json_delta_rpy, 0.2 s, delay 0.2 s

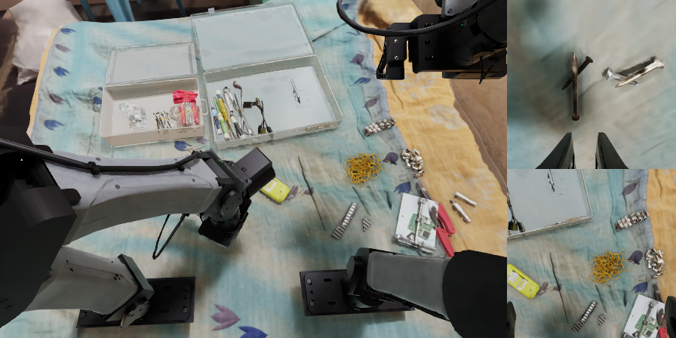R 271 -256 346, 47 -1 -88, -2 -100 0, 98. L 137 37 37, 2 -3 -100, 88 -48 3, 17. Camera -41 3 629, 48 -4 -88, -5 -100 2

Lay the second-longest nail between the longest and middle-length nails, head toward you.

{"left": {"position": {"x": -2.8, "y": 2.5, "z": -5.0}, "rotation": {"roll": 0.8, "pitch": 0.2, "yaw": -1.5}}}
